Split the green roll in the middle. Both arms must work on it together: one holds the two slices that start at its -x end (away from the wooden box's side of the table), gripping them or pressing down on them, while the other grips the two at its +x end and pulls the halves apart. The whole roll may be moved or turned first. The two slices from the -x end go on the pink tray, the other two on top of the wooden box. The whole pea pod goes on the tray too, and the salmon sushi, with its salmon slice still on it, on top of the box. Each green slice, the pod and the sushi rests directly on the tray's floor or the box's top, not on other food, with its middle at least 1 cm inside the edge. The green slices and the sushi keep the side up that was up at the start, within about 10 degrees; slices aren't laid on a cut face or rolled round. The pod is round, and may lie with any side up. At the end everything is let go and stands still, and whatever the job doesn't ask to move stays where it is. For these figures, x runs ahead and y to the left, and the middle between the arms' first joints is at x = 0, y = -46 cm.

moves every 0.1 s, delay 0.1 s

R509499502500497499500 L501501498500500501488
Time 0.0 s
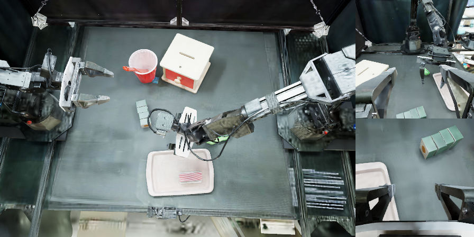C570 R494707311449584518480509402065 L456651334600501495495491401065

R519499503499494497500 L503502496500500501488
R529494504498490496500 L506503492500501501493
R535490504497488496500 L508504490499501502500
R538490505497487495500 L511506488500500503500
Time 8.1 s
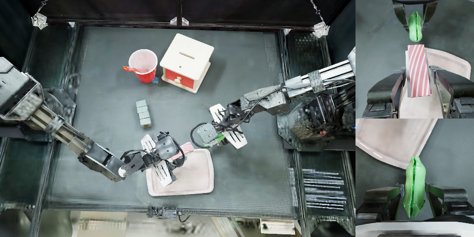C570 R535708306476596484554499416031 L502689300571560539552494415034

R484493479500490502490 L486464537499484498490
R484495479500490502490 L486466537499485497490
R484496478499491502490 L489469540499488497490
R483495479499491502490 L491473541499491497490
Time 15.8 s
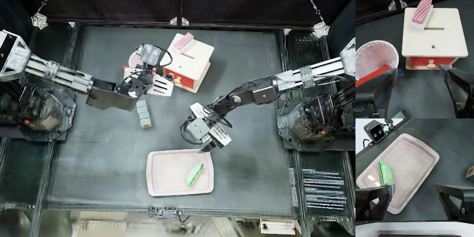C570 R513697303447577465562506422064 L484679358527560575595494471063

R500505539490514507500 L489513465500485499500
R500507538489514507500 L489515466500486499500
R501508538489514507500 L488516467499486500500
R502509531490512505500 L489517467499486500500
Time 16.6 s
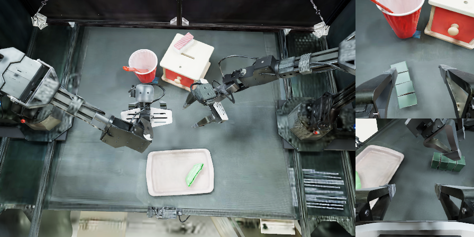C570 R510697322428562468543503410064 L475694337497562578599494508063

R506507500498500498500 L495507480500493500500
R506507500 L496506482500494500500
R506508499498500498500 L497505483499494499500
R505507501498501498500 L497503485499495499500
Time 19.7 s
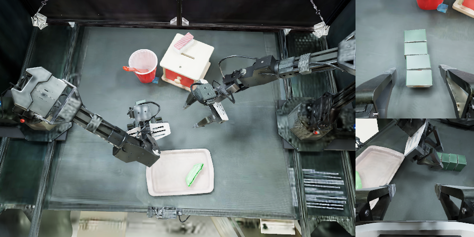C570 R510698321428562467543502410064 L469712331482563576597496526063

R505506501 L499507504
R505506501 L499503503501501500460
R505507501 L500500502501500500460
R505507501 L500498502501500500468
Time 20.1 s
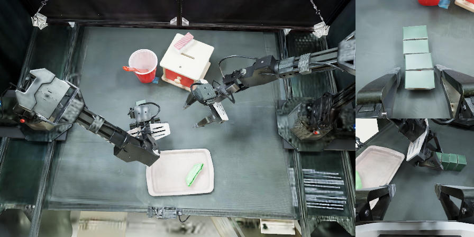C570 R510698321428562467543502410064 L469714332483563576597496525037

R505506501 L500498502501500500482
R505506501 L499498501501500500482
R505506501 L500497501501500500482
R505506501 L501488500500500499490
R505507500 L504477498
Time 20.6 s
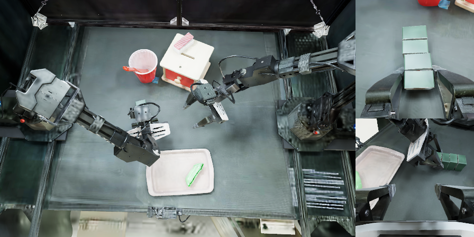C570 R510698321429562467543502410064 L469714332482562576597496525036

R504505500 L505474496500508498490
R503503501 L507473493499516498490
R502503501 L507476492499521498490
R502503501 L507479490500523498490
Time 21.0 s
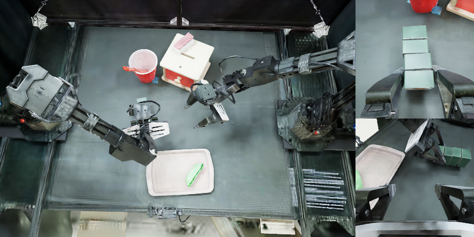C570 R511698321429562467543501410064 L470708332492562578599496513036

R502503501 L509481490500523498490
R502503501 L509482490500524499490
R502502501 L510484489500524499490
R502503500 L510486488500523499490
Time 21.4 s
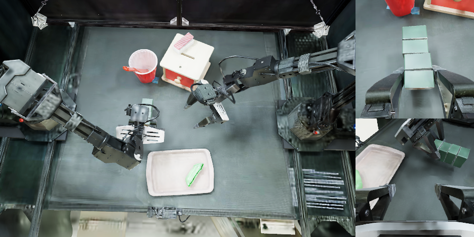C570 R511699321429562467543501410064 L472705329513562577599496486036

R502502501 L512488488499523498490
R502503501 L513489486499524498490
R502502501 L513490486500523499490
R502502500 L513491485500524499490
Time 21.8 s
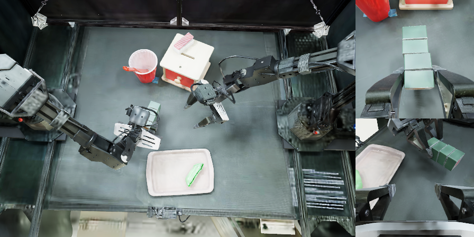C570 R511699321429562467543501410064 L476703326533563571592496460036

R502502500 L513492485500523499490
R502503500 L513491485500524499490
R502503501 L512491485500524498490
R502502500 L513491485500523498490
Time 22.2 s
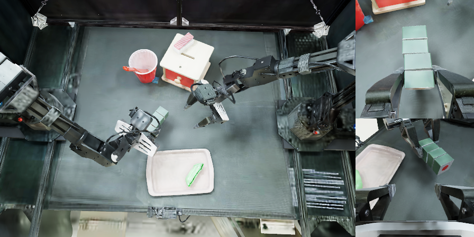C570 R511699321429562467543500410064 L480703322551563559578496437036

R502502500 L512492486500523499490
R502502501 L511492487500521499490
R502502501 L509491490500516498490
R502502500 L508492493500513498490
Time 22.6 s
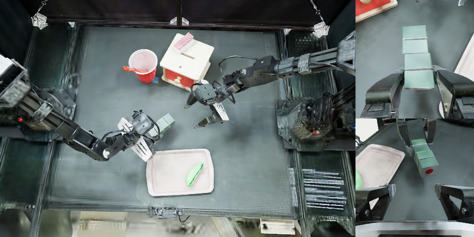C570 R511699321429562467543500410064 L483703318563563545561496421036

R502502500 L508492494500512498490
R502502501 L508492494500513499490
R502502501 L506492496500509499490
R502502500 L505493496500507499490
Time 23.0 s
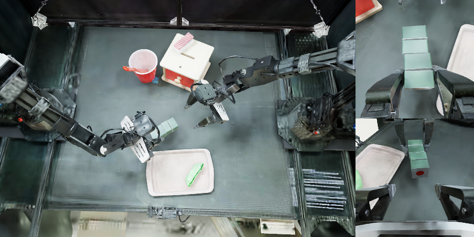C570 R511699321429562467543500410064 L485703316568563537550496414036

R502502500 L505492496501507498490
R502502501 L503492497501506498490
R502502501 L503492499500504498490
R501502501 L502492499
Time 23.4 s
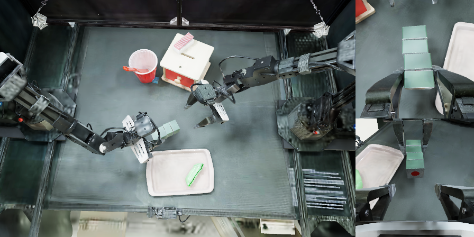C570 R511699321429562467543500409064 L486703315571563533545496411036

R501502500 L502492500
L502492500
L502492500
L502492500
L501492500
L501492499
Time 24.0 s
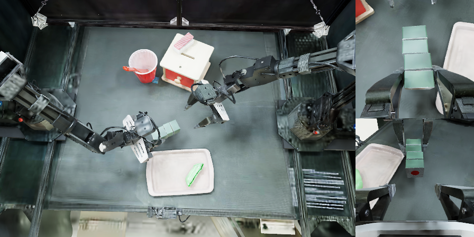C570 R512699321429562467542500409064 L486702315571562532545496411036

L501494500
L502494501
L501495500
L501496501
L501496500
L501495500
L500496501
L501495500
L501496500
L501495500
L501495500
L501495500
L501496499
L501496500
R491500495501499501500 L501495500
R481501490501498502500 L501496500
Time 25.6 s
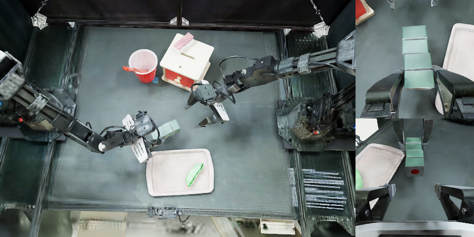C570 R511700322429563467542499409064 L486702315571562532544496411036

R471503485501497503500 L501496500
R466504481500496503500 L501495500
R466504482500497503500 L501496500
R468504482501497502500 L501495500
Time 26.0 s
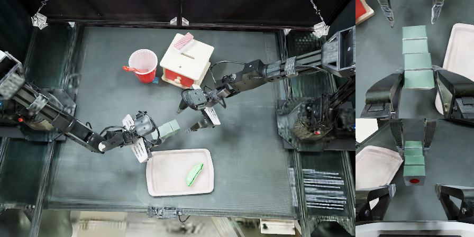C570 R503702318429562466544500410064 L486702315571562532544496410036

R474501486501498502500 L501495500
R480499488500498502500 L501496500
R485497491500498503500 L501495500
R487497491 L501495500
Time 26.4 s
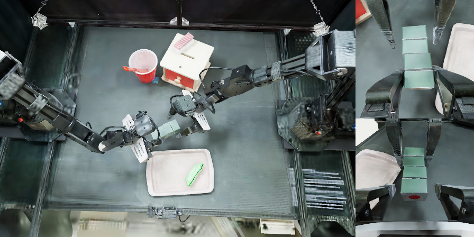C570 R496705315430562465545501411064 L486702315571562532544496410036

R490495492 L501495500
R492494494 L502495500
R494494495501499502460 L501496500
R495494495501499502460 L501495500
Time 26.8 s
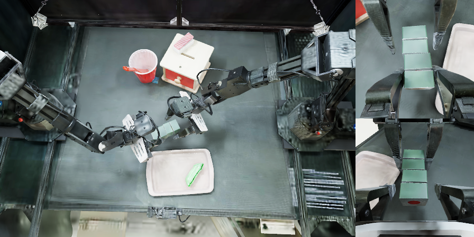C570 R495705314429561465545501411051 L486702315571562532544496410036

R495494495500499501467 L501496500
R495494495500498502482 L501495500
R496494496500498502482 L501495499
R495493496500499502482 L502495500
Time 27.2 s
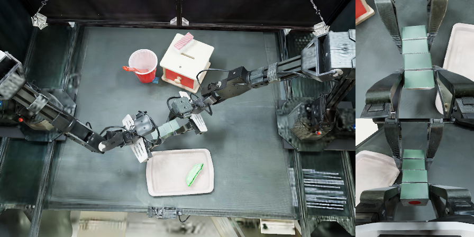C570 R495706314430562465545501411037 L486702315571562532545496411036

R499495498 L502495499
R503494500 L501495500
R506494502 L501495500
R507493503 L501495499
R509494504 L501496500
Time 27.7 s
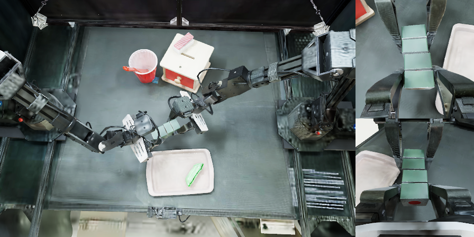C570 R496705315429561464546501411037 L486702316571562532544496410036

R509494503 L501496499
R509494503 L501496499
R506493502 L501496499
R505493502 L501496500
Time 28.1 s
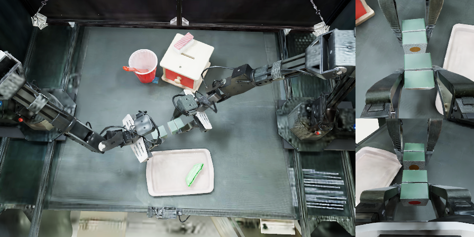C570 R499706316430562464546501411037 L486702316571562532544496410036

R506494502 L501496500
R506493503 L501496500
R505493502 L501496500
R502493500 L501496499
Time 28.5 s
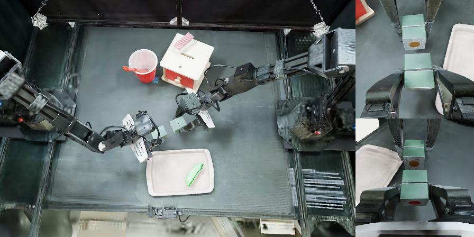C570 R501706317430562464546501411037 L486702316571562532544496410036

R500493499 L500496500
R500494499 L500496500
R500494499 L500496500
R500494499 L501496499
R499493499 L501496500
R499493499 L500497500
R500495498 L501496500
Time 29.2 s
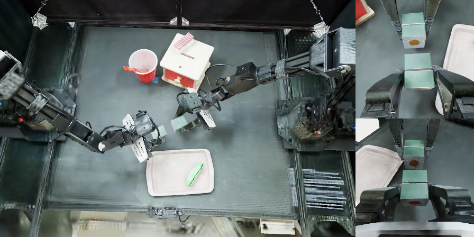C570 R501705317429561464546501411037 L486701316571562532544495410036

R500496499 L501497499
R501497498 L501497500
R500496499 L500497500
R500496498 L501497500
R500496499 L501497499
R499496499 L501497500
R500496499
R500496499 L500498499
R500497499 L501498500
R500496499 L501497500
R501491506500502501490 L503498489
R502487513500503501490 L505500478
R503481522500505500490 L509502464
R504477529501507500490 L509504456
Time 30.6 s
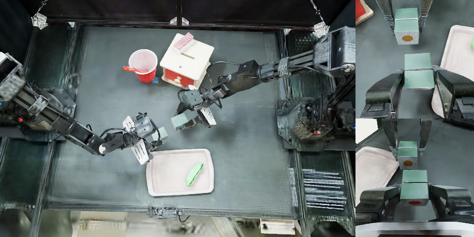C570 R502702321428561466543500410037 L487701311571562533545495411036

R504473532501507501490 L509504455
R503471533502507502490 L509503455501502500490
R502470533501507502490 L509504458
R501470532501507502490 L509505459
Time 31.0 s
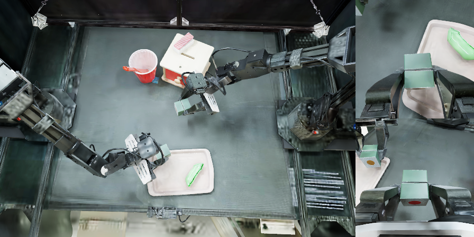C570 R504695332426562473534500406037 L490703297572562533544496410036

R500468533502507502490 L507511469
R501468533502507502490 L504516478
R501470535502507502490 L503519486
R501472536502507502490 L504518490
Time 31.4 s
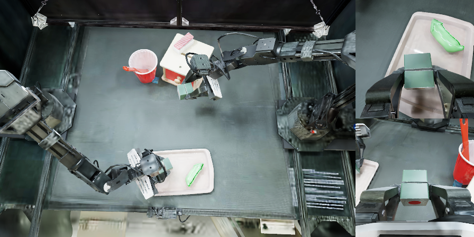C570 R506687342424562480526500403037 L491708290571562533544496410036

R501477538502507502490 L503513492
R502480540502508502490 L502509492
R503487541501508502490 L502507492
R503492542501508501490 L501506493
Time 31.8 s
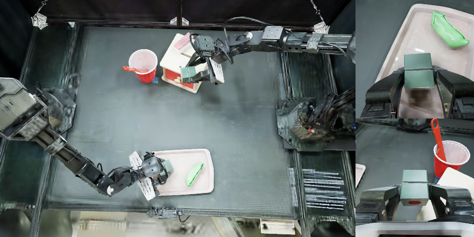C570 R508682356422562488516501401037 L491713289571562533545497411036

R502497541501508501490 L502502493500502499518
R502501539501507501490 L501501494500502499518
R501510527500505501490 L501500494500501499514
R500518516 L500500494
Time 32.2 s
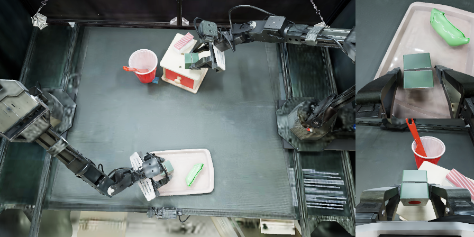C570 R511684369421562495507501400037 L492714289572562533544496410053

R498518506 L500500494
R499517501 L501500495
R499514500 L498491494
R499512500 L495483491499501499500
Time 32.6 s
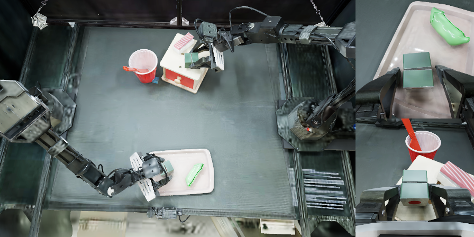C570 R510689370421561495507501400037 L491714289571562533544497410053

R499509500499501499518 L489472489
R500505500499501499517 L485465488
R503495500500500499513 L483465489
R506486500 L483467490
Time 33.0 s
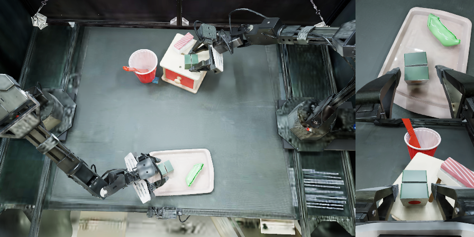C570 R511690370421562495507501400053 L487705286572562532544496410053

R510475501501500501500 L486474492
R511470503 L491481493
R509474503 L494487495
R508478503 L496492497
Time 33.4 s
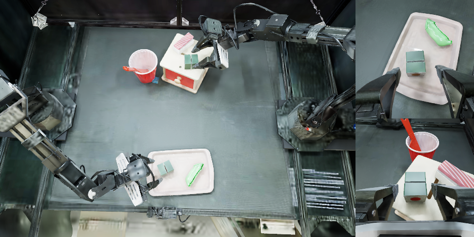C570 R514684370421561495506501400053 L484699285572562533544496410053

R506479503 L498493497
R504481503 L498495496
R502482505 L498496496
R500483504 L498496496
